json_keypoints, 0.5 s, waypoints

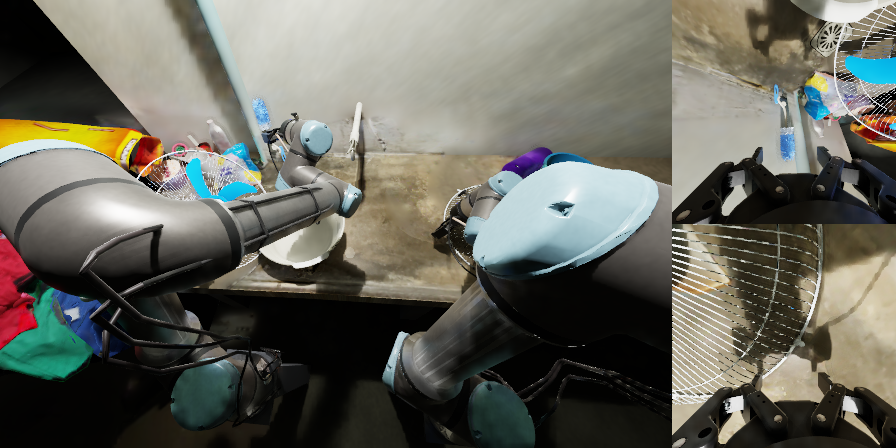R 516 -320 22, 16 17 -97, -72 69 0, 88. L 731 258 274, 70 55 -45, -59 81 7, 87. Camera 71 -1 772, 51 8 -86, 7 -100 -5
{"right": {"points": [496.9, -340.5, 138.6, 554.9, -357.5, 21.8, 477.3, -282.9, 22.0]}, "left": {"points": [646.6, 191.5, 327.7, 699.6, 300.9, 277.7, 762.4, 214.5, 269.9]}}

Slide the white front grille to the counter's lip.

{"right": {"points": [472.9, -364.1, 139.6, 530.9, -381.3, 22.9, 453.5, -306.5, 23.0]}, "left": {"points": [646.6, 191.6, 327.8, 699.4, 301.1, 277.8, 762.4, 214.5, 270.0]}}
